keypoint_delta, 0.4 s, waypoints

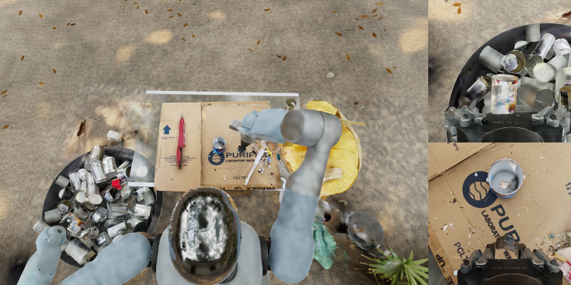R 110 1144 504, -8 100 5, 47 -1 88, 33. L -772 1284 171, -41 86 29, 58 0 82, 97. Camera 1692, -2 90 44, 100 2 0

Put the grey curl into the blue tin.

R425491549521501490475501488 L500500500503500503497500496
